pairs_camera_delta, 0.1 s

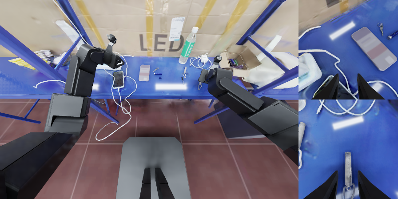R 346 -136 532, 21 -18 96, 95 27 -15, 30. L -168 -224 500, 46 -18 87, 79 54 -30, 28. Base. Camera 446, 0 -49 -87

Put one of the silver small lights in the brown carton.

R: position x=+0 y=+1 z=+6 rotation rx=+0.2 ry=-0.3 rz=-0.6 grip=+1 | L: position x=+0 y=+0 z=+0 grip=+1 | base forward=+0 left=+0 turn_left=+0.0
